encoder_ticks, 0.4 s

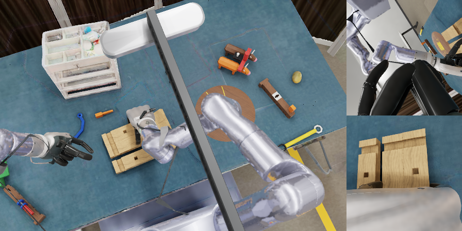R joints 92 -108 25 -73 32 64 -57, 393 48 40, -24 48 -85, 97 3 -26, 84, tips -19 82 132, -31 148 144, -31 74 86, -43 74 67, -58 71 57. L joints -35 -69 -81 -85 -101 82 125, 307 188 247, -35 -92 -19, 53 -3 -85, 53, tips 24 89 126, 45 129 145, 34 77 77, 47 83 63, 62 81 51. Camera -24 59 1262, 33 -12 -94, -35 -94 0
3100,821,2336,1216,2413,2778,1403,84,-19,82,132,-31,148,144,-31,74,86,-43,74,67,-58,71,57,1649,1267,1132,1086,894,2983,3472,53,24,89,126,45,129,145,34,77,77,47,83,63,62,81,51

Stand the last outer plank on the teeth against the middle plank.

3097,818,2329,1154,2394,2828,1440,89,-19,82,132,-31,148,144,-31,74,86,-43,74,67,-58,71,57,1649,1268,1131,1086,894,2982,3471,58,23,90,125,45,129,145,34,77,77,47,83,63,62,81,51
